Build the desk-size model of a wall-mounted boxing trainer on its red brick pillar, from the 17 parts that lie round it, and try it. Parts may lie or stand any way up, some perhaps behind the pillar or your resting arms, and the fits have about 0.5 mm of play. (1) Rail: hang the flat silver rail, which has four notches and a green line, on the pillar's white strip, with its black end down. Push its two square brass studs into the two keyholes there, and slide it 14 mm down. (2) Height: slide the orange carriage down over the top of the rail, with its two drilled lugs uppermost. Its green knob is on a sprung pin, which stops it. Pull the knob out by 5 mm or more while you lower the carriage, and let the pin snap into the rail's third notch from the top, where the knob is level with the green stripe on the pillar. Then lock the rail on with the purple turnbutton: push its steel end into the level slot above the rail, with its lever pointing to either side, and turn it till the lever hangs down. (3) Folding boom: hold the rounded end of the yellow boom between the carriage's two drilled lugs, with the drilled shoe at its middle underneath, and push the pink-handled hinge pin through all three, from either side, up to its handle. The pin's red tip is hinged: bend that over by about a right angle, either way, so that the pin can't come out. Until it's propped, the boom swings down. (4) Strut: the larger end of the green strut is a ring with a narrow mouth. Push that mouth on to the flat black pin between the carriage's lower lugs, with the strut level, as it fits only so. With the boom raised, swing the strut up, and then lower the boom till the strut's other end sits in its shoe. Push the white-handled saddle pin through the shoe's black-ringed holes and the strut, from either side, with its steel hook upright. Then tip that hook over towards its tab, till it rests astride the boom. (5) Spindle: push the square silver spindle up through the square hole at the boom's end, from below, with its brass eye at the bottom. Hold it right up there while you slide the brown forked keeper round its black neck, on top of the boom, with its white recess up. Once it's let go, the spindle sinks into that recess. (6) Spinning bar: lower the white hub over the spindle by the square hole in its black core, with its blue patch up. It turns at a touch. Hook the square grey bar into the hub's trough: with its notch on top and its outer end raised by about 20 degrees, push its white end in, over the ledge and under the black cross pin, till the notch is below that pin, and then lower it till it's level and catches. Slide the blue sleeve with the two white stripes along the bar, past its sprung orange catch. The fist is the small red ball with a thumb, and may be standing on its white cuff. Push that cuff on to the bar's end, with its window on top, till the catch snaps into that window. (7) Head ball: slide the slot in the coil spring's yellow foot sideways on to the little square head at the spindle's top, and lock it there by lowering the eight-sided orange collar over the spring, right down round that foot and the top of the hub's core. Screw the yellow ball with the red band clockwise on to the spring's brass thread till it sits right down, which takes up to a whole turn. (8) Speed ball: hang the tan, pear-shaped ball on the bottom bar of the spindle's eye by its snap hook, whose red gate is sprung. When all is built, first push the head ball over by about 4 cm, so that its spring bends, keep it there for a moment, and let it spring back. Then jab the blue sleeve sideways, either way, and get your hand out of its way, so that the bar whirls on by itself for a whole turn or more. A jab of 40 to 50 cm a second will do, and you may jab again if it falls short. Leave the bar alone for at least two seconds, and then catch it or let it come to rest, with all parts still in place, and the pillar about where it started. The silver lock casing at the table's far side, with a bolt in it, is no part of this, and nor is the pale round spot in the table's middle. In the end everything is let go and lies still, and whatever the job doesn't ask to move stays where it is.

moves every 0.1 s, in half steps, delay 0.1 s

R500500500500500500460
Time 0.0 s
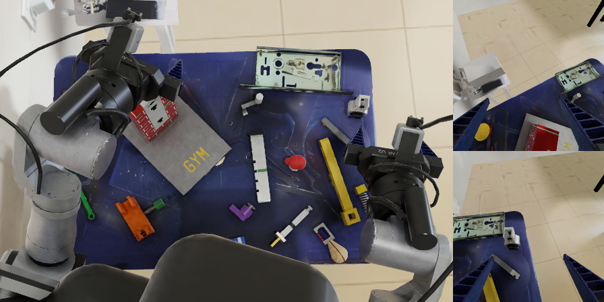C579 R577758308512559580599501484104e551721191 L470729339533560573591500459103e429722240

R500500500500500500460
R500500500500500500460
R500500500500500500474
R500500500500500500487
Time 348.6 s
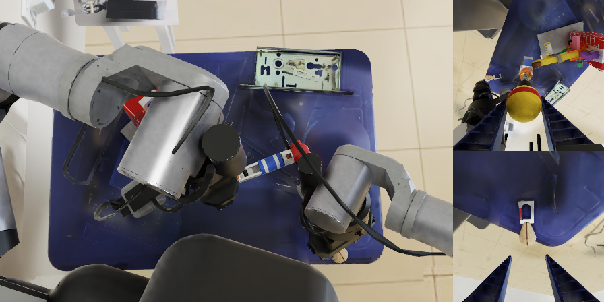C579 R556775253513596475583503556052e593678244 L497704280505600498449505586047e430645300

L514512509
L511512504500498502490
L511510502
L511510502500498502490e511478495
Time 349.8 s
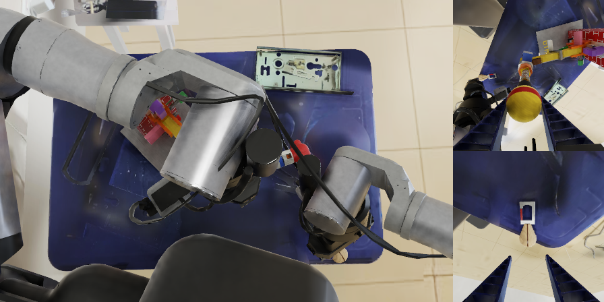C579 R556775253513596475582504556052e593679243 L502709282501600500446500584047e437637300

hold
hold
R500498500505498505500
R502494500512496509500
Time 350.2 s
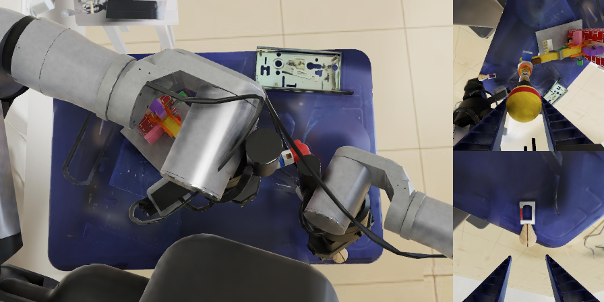C579 R557775253512596476582504557052e594678242 L502708282501600500446500584047e437637299

R500488498520494516500
R496482499526492523500
R493478497528490524500
R491476498530490522500
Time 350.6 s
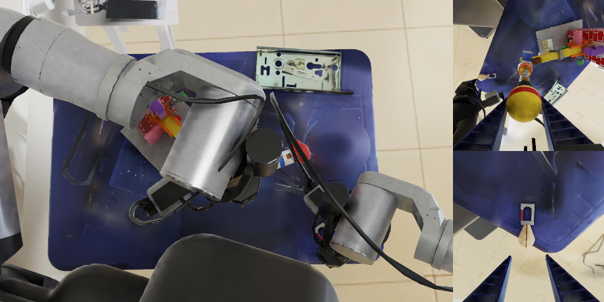C579 R557773253501600493579504561052e603673232 L502708282501600500446500584047e437637299

R489476498529488520500
R487474499529488520500
R485472499531490518500
R484472500531490518500
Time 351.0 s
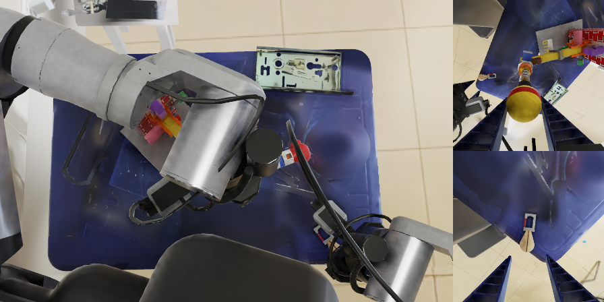C579 R556768254486598515573500568052e611665217 L502708282501600500446500584047e437637299

R479470499531490518500
R484470500532490515500
R480470501532490513500
R481472498532490513500
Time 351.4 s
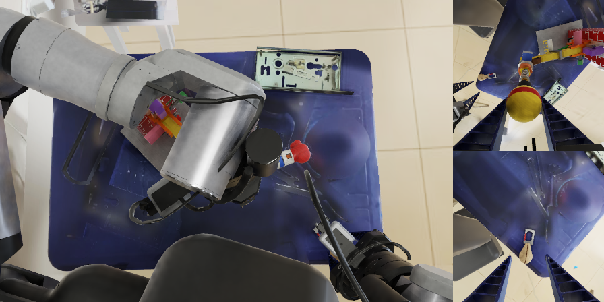C579 R552761255473589538568490573052e613658202 L502708282501600500446500584047e437637299

R477470499532490513500
R481472498531492511500
R480470503533492511500
R484474500531492509500
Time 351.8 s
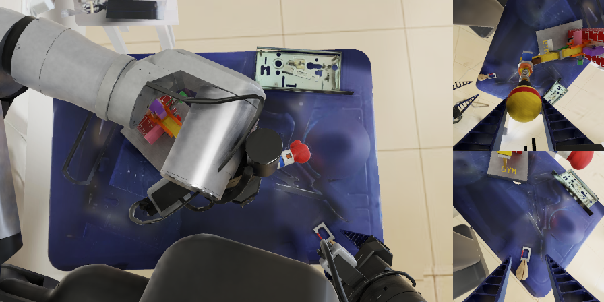C579 R547754257462573557564477573052e613655191 L502708282501600500446500584047e437637299

R484474502533492509500
R484474502535494508500
R480472503537494508500
R478470503539492508500e481534453
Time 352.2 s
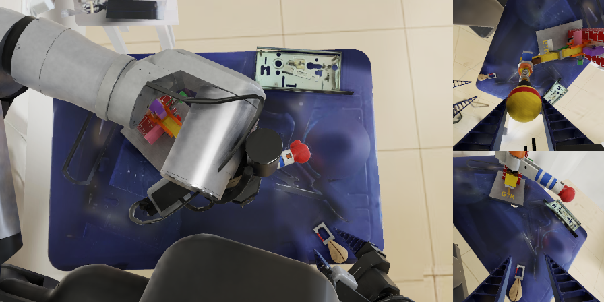C579 R543748258454555570562464570052e611658182 L502708282501600500446500584047e437637299

R477468505539494508500e481540463
R477468507541494507500
R475474506536496506500
R473476506534496505500
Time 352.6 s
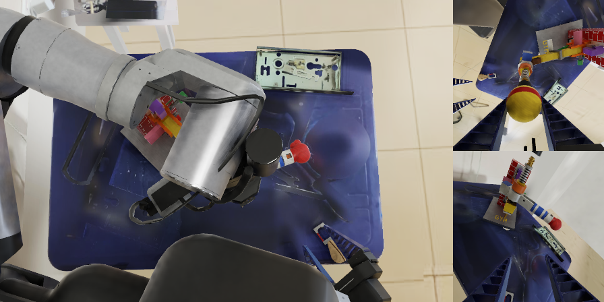C579 R537740259447529580561448560052e607666176 L502708282501600500446500584047e437637299

R471472507534496505500
R469472509536498506500
R465472510536498506500
R463474510536498504500
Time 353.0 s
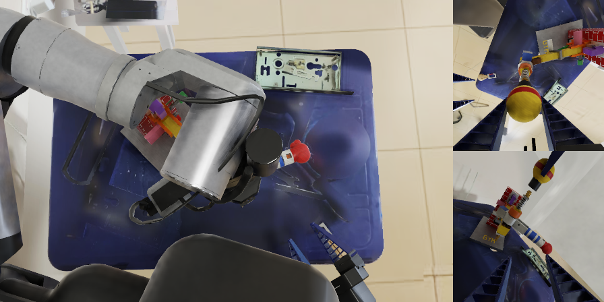C579 R530733260444505583563437546052e603678175 L502708282501600500446500584047e437637299

R460472511536498506500
R458472512536500506500
R475486508521500501500
R495502503
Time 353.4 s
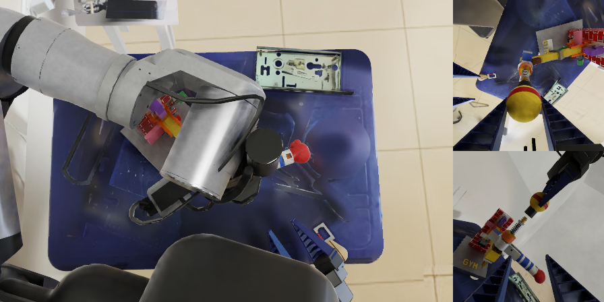C579 R521726262444481581565430529052e597690176 L502708282501600500446500584047e437637299

hold
hold
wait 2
L498502500502500502490
L498504500
